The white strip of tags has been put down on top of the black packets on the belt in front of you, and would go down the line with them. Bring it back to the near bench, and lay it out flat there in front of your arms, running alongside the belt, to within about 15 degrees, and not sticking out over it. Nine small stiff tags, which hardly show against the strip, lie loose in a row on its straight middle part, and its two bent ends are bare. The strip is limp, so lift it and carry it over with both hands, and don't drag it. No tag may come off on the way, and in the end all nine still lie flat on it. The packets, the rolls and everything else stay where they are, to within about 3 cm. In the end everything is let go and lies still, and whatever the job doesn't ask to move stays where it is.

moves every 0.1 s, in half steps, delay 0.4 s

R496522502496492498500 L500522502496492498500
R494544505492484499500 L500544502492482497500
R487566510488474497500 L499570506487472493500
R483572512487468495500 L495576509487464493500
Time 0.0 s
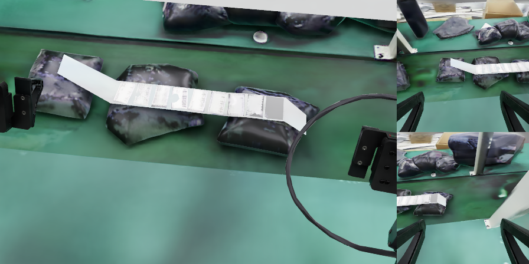C559 R572630328515555582598502481099 L435630349513554583599502484098

R483560512489470495500 L491562509489464493500
R482562516489468495493 L491564511489460493500
R478564521489466495493 L494568517489458493500
R480556518492470497500 L494564515489462495500
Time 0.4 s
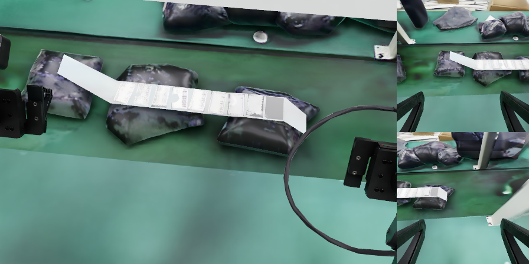C559 R570638328509560579599501488099 L436639350508559580600499490098

R474558523490468497500 L494568519487458495495
R469560530490466497500 L499572524487456493495
R469554528490468497500 L501558522491462495500
R465554532490466497493 L501560526489460493500
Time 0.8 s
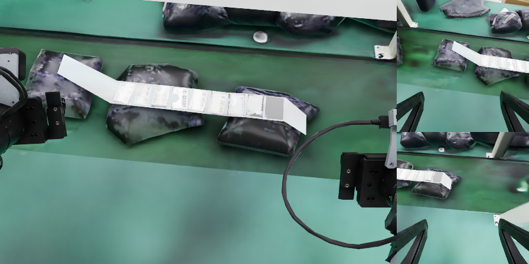C559 R569651331499568574600500502093 L438650351499565576600495506098

R462552541490464497493 L508558533491458493500
R464548538492468497500 L510552533493462495500
R465544546490468497500 L513542543495460494500
R466536556492466497500 L516532554497458492500
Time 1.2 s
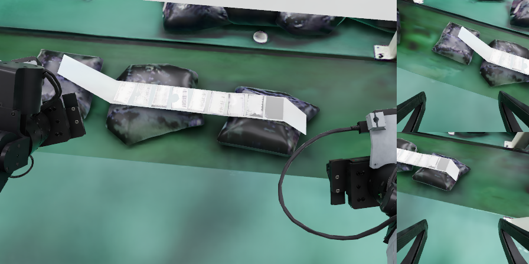C559 R566662335489574566599499517090 L440663355486573567597495525094

R472526556494470497500 L519520556499464494500
R476512569498468496494 L521516562499462492494
R475506579498466496494 L524514568497460492494
R476506575498468496500 L523512564499464494500
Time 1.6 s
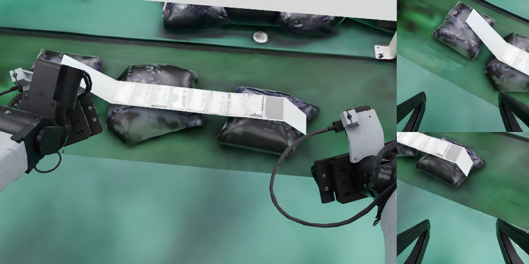C559 R561672340480580557595502531087 L443674359478579557591497540094

R478510573496468496500 L524516566497464494500
R481506581494466497500 L524512572495462493500
R485502578498470498500 L522510572499466494500
R487504578498470498493 L522510570499466494500
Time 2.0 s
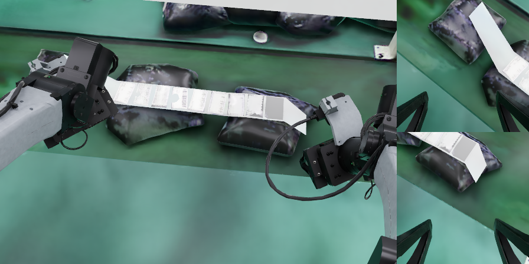C559 R557680351472585545589504546082 L447681369470584545581498558088

R488500572496470498493 L518508566497468494500
R490498574498470498500 L518506568499470494500
R491498559502476500500 L514506555501476494500
R492496551504478500500 L511504543502480496500
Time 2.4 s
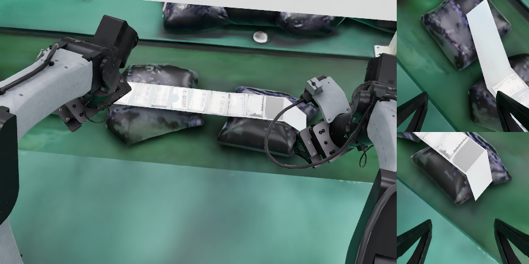C559 R556684360468588535582507556080 L451685378466587534572501570088

R491494545502482502500 L508504537500484496500
R491496543502484502500 L506504536500486496500
R490496537502486502500 L506506532500486496500
R490496531502486502500 L501506528500488496500
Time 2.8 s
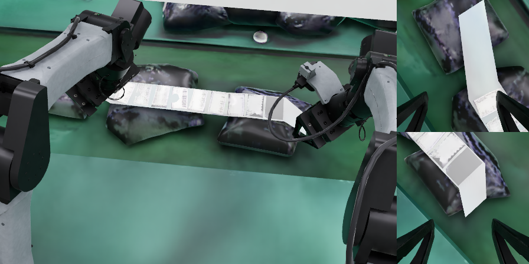C559 R556686369466590525575510566076 L454686387463589526561502579088

R490496531502486502500 L499506528500488496500
R492496531502488502500 L499506526500488496500
R492498531502488502500 L499506526498490498500
R491498525502490502500 L498506520500492498500
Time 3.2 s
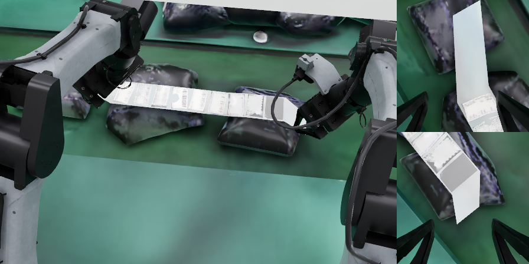C559 R556686374464591521571512569076 L456687392463590522556503582088

R490496519504492502500 L498506514
R489494513504494502500 L495504509
R489494513504496502500 L495502509
R489494513504496502500 L493502509
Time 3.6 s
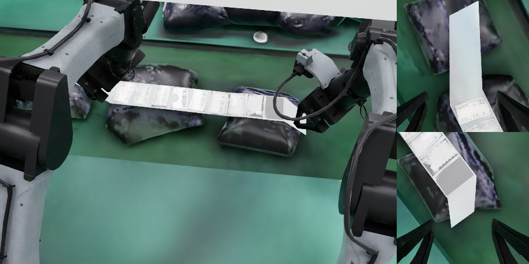C559 R557687376464591519569512572076 L456687394463591520553504585088

R489494511 L493502509
R491496509 L495502509
R493498507 L499502506
R494500505
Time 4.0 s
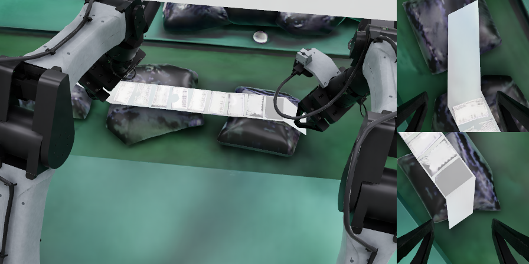C559 R557687377464591519568512573076 L456688394463591519552503585088

hold
hold
hold
hold
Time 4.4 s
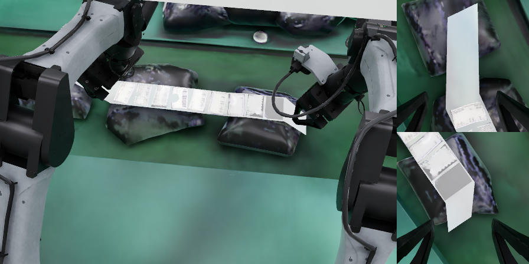C559 R556686378464591519567511574076 L456688396463591520551503586088

hold
R494510501500500500495 L496510500498502500495
R486522502500500500495 L492520501500502500495
R480534500498500500494 L486530502498502500494
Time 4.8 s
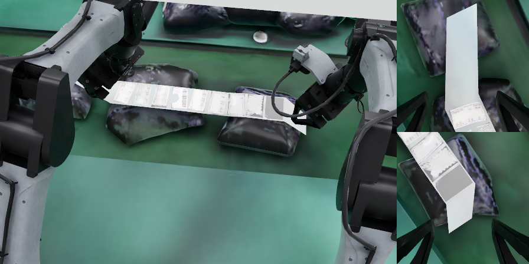C559 R555686378463591519566511574076 L456688396463591520551503586088

R477548493494502503494 L482540498496504502494
R481550490492504503494 L484540498494504503494
R484548488492506503494 L485540496494506503494
R489540489492506501494 L489536495494506503494
R491534489492504501494 L489532493494506503494
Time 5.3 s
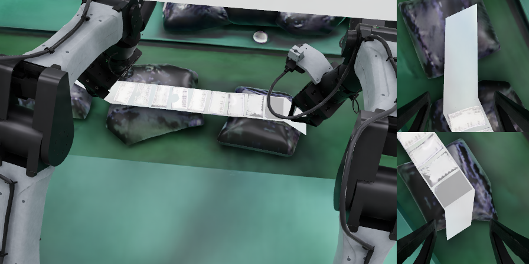C559 R552688380463590522565508576067 L455690397463591521550501586079

R495526489492504501500 L493524493494506503495
R499522488492504501500 L495520491494504503500
R501520488492506501494 L497516490494504503494
R501518488494504501495 L497516490494504503495
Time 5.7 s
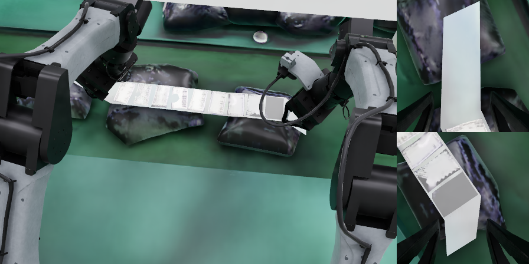C559 R550693381462590521565509576059 L453694398463591520551501586070

R501516488494504501494 L497516490496504500494
R501516488494504501494 L497514490496504500494
R501512490496504500494 L497510492496504500494
R501506494498504500494 L498500498498502500494
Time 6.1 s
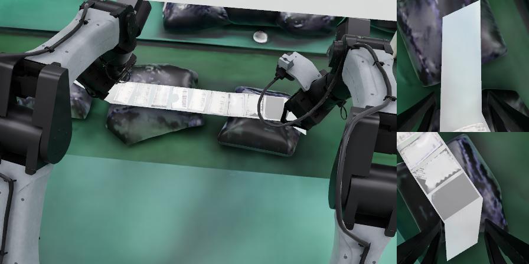C559 R550694381462590521565510575054 L453694398463591520551502586063

R502502496498502500494 L498498500500502500494
R502498498500500498494 L500498500500500500494
R502496498500500498494 L500500500500500500494
R502498498500500498494 L500498500500500500494
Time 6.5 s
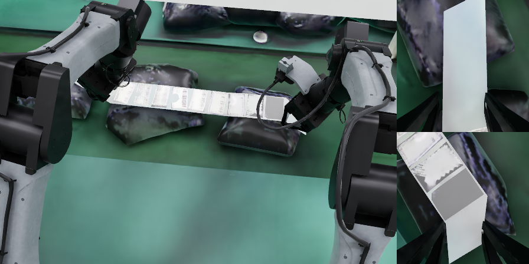C559 R550696379462591519566512574047 L453696397463591519552504585056

R502496500500500498494 L500498500500500500494
R502496500500500500495 L498498500500500500494
R502496500500500498495 L500498500502500500495
R502496502500500498507 L500498500500500500495
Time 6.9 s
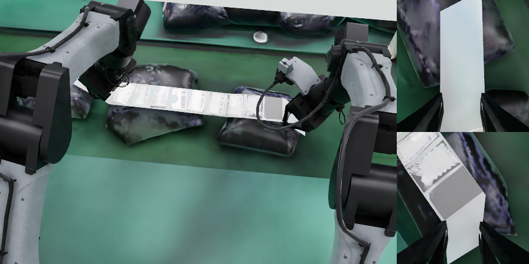C559 R550696379462591519566512574041 L452696397463591519553504585046

R504486502 L498488500500500500507
R504476502 L498476500
R504456504 L498456504
R505438509506500499500 L499436508506498499500
